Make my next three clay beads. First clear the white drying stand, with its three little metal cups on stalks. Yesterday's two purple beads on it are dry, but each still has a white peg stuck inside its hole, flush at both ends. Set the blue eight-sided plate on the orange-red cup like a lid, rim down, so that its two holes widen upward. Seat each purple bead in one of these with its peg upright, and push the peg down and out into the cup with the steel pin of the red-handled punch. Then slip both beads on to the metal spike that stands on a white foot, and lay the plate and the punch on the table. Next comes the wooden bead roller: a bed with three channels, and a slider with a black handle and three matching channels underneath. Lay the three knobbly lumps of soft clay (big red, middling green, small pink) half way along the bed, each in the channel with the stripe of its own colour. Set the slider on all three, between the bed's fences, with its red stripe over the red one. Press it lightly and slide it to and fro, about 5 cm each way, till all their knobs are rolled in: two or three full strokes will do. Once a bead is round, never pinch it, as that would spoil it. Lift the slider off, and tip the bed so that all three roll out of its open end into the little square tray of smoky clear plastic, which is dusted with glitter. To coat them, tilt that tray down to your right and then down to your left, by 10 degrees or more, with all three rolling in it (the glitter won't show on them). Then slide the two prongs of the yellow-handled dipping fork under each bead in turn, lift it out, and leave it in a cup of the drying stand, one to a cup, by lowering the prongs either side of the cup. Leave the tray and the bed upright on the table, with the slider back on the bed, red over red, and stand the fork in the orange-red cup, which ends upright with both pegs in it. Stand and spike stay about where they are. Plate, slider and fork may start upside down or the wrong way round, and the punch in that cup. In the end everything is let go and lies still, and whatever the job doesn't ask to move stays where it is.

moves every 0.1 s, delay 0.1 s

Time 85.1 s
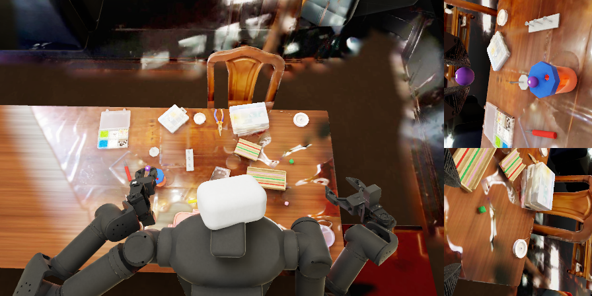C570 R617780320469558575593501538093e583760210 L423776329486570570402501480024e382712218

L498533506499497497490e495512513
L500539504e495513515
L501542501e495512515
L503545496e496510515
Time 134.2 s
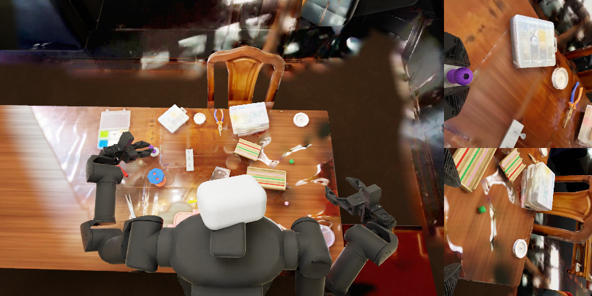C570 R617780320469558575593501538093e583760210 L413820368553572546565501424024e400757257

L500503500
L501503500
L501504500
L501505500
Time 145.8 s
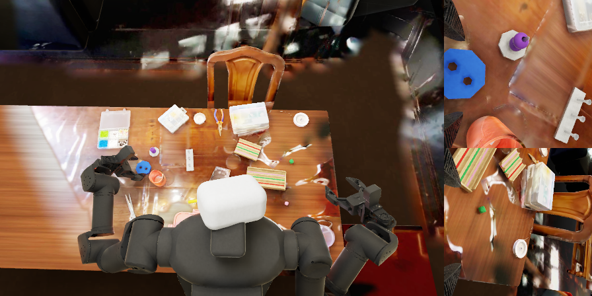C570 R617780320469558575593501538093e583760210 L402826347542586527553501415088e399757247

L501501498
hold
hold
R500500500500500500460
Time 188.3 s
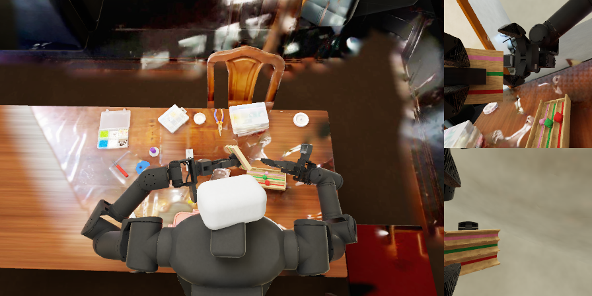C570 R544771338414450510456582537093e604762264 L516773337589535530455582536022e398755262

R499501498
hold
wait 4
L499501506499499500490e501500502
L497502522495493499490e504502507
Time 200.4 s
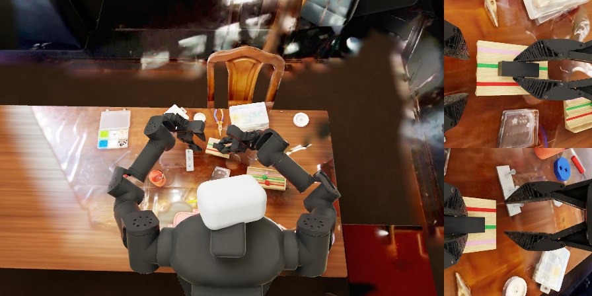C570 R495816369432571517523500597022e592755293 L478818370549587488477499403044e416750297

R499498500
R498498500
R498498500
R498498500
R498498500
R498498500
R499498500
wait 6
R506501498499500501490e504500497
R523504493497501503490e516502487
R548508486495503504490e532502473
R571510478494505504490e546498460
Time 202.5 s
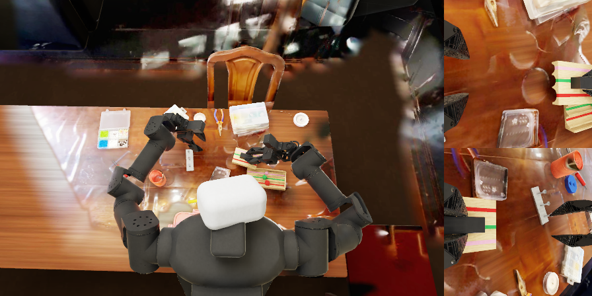C570 R537814352426566512524509597022e618747270 L478818370549587488477499403044e416750297

R563479455499493497490e541456464
R547478458499491496490e531457474
R531482466499491496490e521464484
R517490479499494497490e512478492
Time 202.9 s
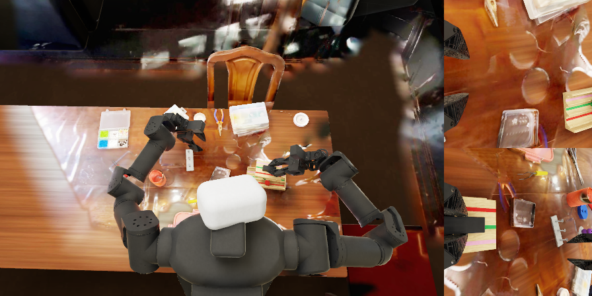C570 R556805335428569503513509599022e631733258 L478818370549587488477499403044e416750297

R507497490e504491497
R502501496
R500502498
hold
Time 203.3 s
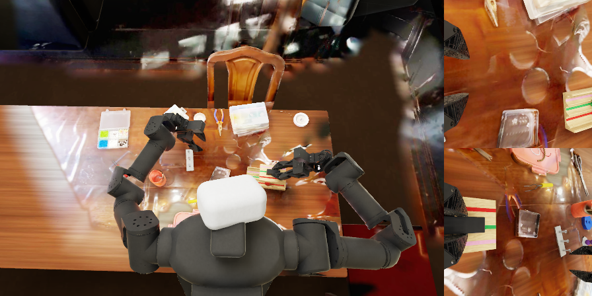C570 R558804333429570501511509599022e632730256 L478818370549587488477499403044e416750297

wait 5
R502516501e496510500
R502544502e486528500
R500553499e483532501
R498530497e490518500
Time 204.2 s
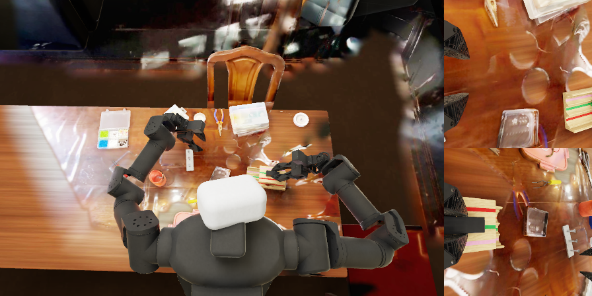C570 R558817332429571501510510599022e630735257 L478818370549587488477499403044e416750297

R499506501
R501498504
R501499502
R501499502
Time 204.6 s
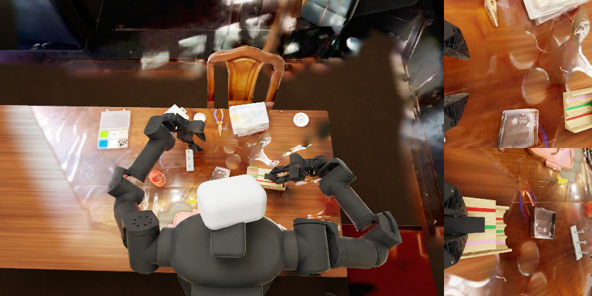C570 R557819333429570501511510599022e628739257 L478818370549587488477499403044e416750297

R501499502
R501499502
R501499502
R501499502
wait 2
R499500501
R497501501
R496501501
R495501500
R496501500
R495501500
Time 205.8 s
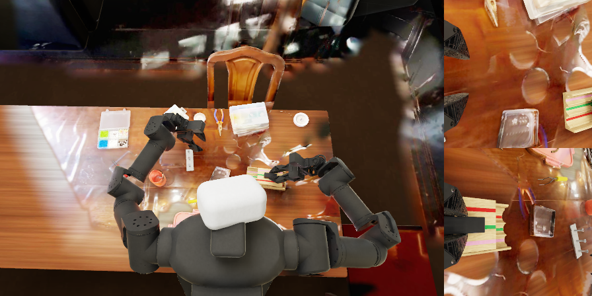C570 R557819333429570501511510599022e627739257 L478818370549587488477499403044e416750297

R495501500
R495500500
R494500500
R495500500
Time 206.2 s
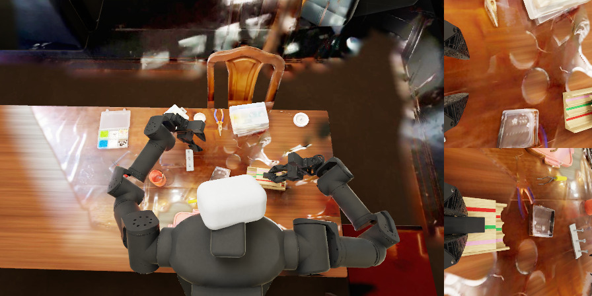C570 R555820334429571501511510599022e627740257 L478818370549587488477499403044e416750297

R495501499
R495501500
R494501500
R494500500
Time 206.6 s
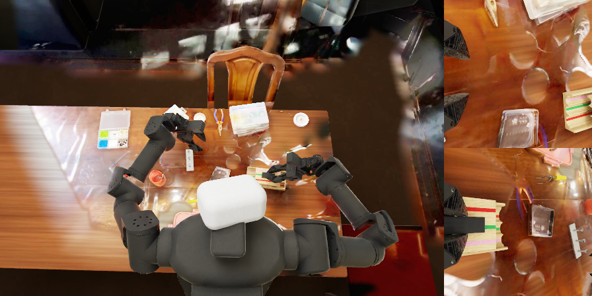C570 R554820334429571501511510599022e626741258 L478818370549587488477499403044e416750297

R496500499
R497502499
R498504499
R498505500
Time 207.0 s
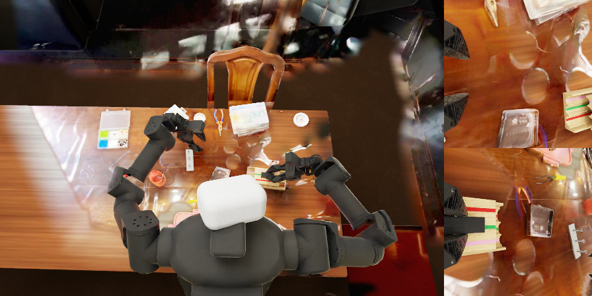C570 R553820334429570501511510599022e626741258 L478818370549587488477499403044e416750297

R499505500
R499503500
R500502501
R500502502
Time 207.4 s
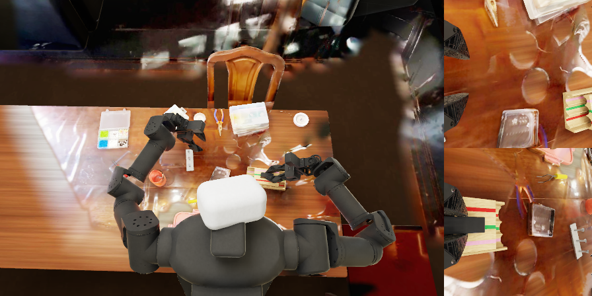C570 R553822334429570501511509599022e625742258 L478818370549587488477499403044e416750297

R499502502
R499501502
R499501501502500499490
R500502500503500499490
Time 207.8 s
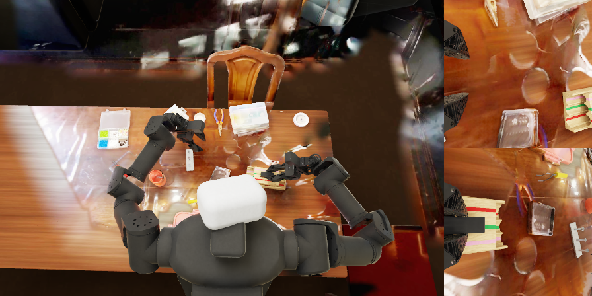C570 R553822335429571502511509599022e625743258 L478818370549587488477499403044e416750297

R500504498503500500490
R500504498503500500490
R500505498503500499490
R500504498503500499490
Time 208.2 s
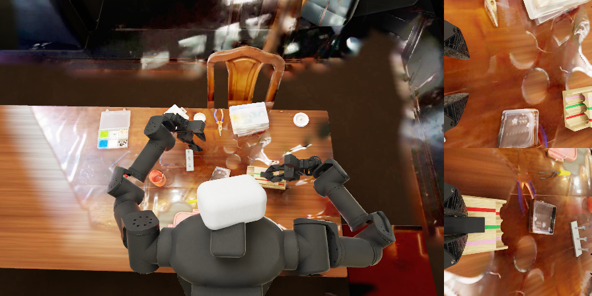C570 R553823335430571505511504599022e625743257 L478818370549587488477499403044e416750297

R499503497503500500490
R500503497503500500490
R500502498
R499501498
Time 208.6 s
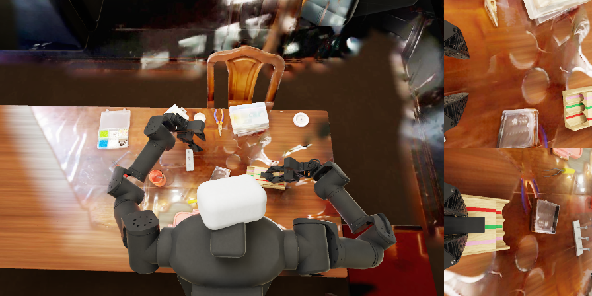C570 R553824335430571508511500599022e626742256 L478818370549587488477499403044e416750297

R499500498
hold
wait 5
R498501500
R497502500
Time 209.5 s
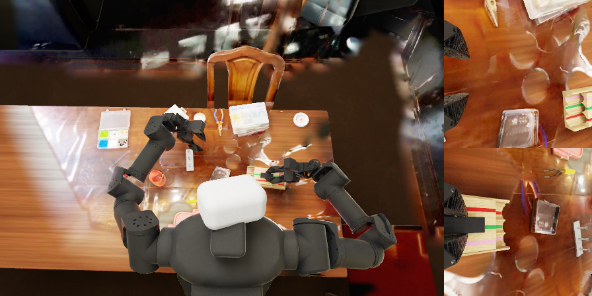C570 R553824335430571508511500599022e626742255 L478818370549587488477499403044e416750297

R496503500
R497504500
R497504501
R492504502
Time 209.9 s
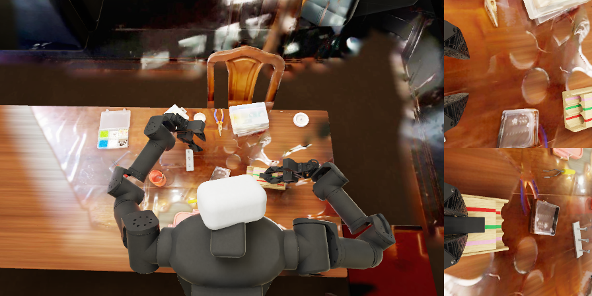C570 R552825334430571508511500599022e625744256 L478818370549587488477499403044e416750297

R486504502
R482502502
R483502502
R489503502
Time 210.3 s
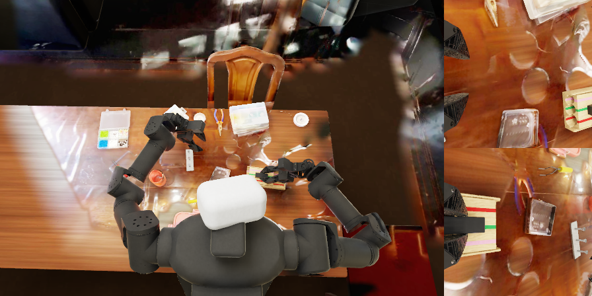C570 R545826335430571508511500599022e623746257 L478818370549587488477499403044e416750297

R490503501
R488504502
R485504502
R486504502
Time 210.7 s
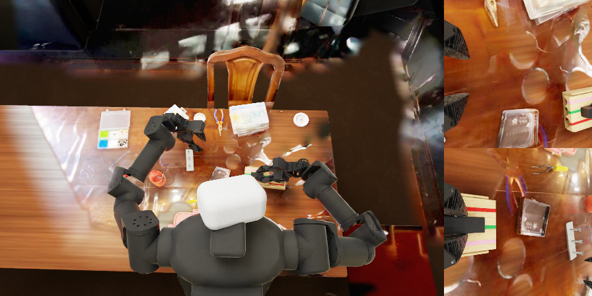C570 R541826336429570508510500599022e621748258 L478818370549587488477499403044e416750297

R492505502
R503505501
R514505500
R519506500
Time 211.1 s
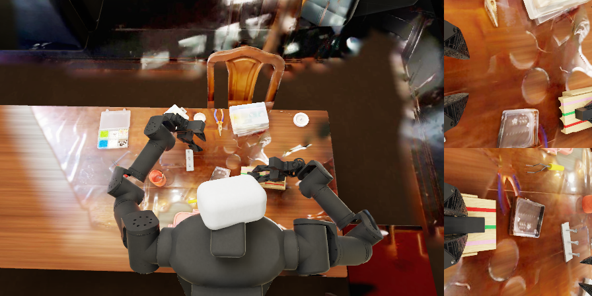C570 R538826336429570508510499600022e620749258 L478818370549587488477499403044e416750297

R520506500
R520506499
R519506499
R518506500
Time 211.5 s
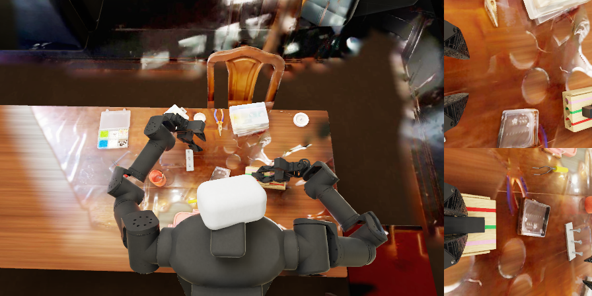C570 R544826335429570508510499600022e622747257 L478818370549587488477499403044e416750297

R519507499
R521507499
R521507499
R521507499
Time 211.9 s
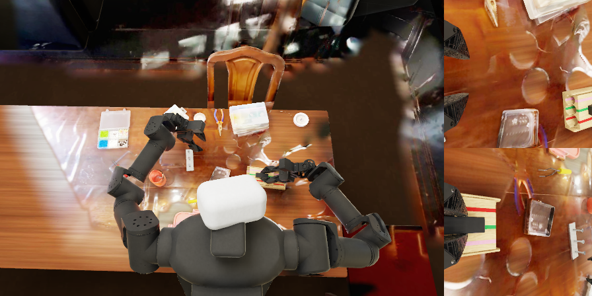C570 R549826335429570508510499600022e624745256 L478818370549587488477499403044e416750297

R519507499
R519507499
R520507499
R522507499
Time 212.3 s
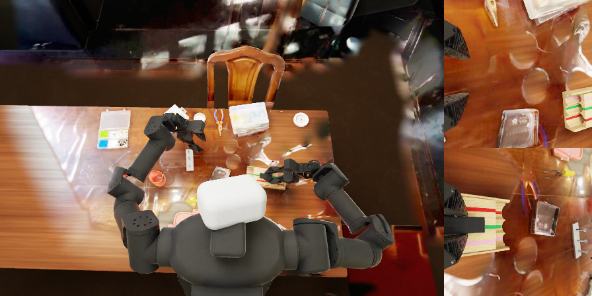C570 R554826334429570508510499600022e625743255 L478818370549587488477499403044e416750297

R522507499
R522507499
R519507499
R508507499
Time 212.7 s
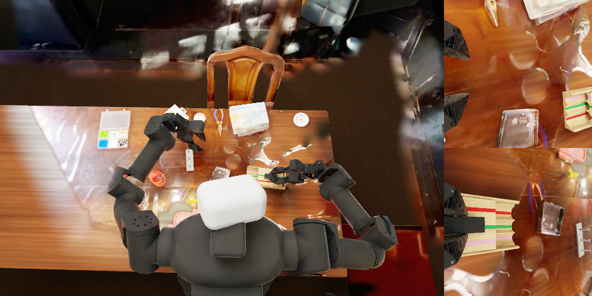C570 R559826334429570508510499600022e626742255 L478818370549587488477499403044e416750297

R497507500
R491507501
R489507501
R490507501
